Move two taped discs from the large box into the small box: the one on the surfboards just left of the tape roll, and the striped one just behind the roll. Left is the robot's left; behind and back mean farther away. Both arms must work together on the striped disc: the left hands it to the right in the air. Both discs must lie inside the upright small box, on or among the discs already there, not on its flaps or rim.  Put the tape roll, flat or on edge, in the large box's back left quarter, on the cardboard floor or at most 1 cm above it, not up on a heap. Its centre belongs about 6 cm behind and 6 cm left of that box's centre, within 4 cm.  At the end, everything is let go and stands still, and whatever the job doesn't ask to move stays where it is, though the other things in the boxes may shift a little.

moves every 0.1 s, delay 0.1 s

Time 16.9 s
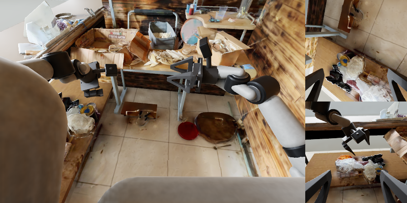C545 R513572352403510522522500598069e598591263 L441605370509589545521542412089e413533268

L438470432484495511500e501444451
L446471435486493508500e505455451
L457474441489493505500e507465455
L470480449491494503500e507475461
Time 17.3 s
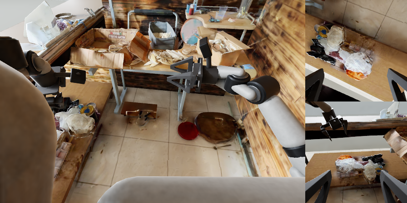C545 R513572352403510522522500598069e598591263 L418595343493597523522524405089e414512250

L479485462494495501500e506483471
L489491477496497500500e504491482
L497497490e502496493
L502499497
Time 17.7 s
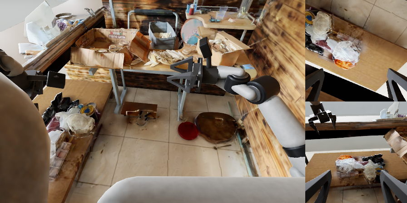C545 R513572352403510522522500598068e598591263 L410590330490598515528517406089e416506240

L503500499
L503500499
L503501499
L503501499
L502501499
hold
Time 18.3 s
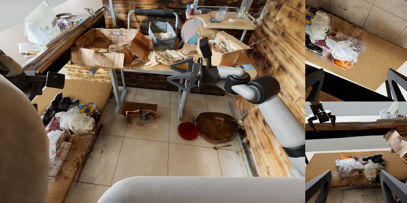C545 R513572352403510522522500598068e598591263 L410590329490598515528517405089e416506240

B505501498
B510501496
B515502495
B518503495
B519503495
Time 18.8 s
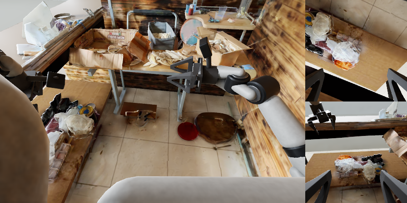C545 R514572352403510522522500598068e598591264 L410590330490598514527517405089e416506240

B519503494
B519503494
B519503494
B519503494
